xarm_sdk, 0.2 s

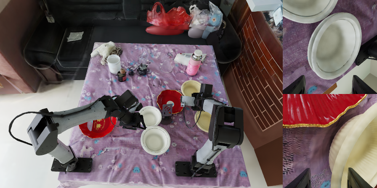R 391 -351 40, 57 0 -82, 82 1 57, 42. L 165 -23 140, -14 -57 -81, -18 -79 58, 55. Camera -155 -43 948, 54 2 -84, 4 -100 0
right.set_servo_cartesian([391.4, -350.7, 39.7, 145.0, 0.3, 90.5])
right.set_gripper_position(366)
left.set_servo_cartesian([165.1, -23.2, 140.3, 144.3, 0.6, -12.9])
left.set_gripper_position(479)

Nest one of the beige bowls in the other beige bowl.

right.set_servo_cartesian([402.3, -351.8, 38.5, 144.2, -0.1, 90.0])
right.set_gripper_position(361)
left.set_gripper_position(485)
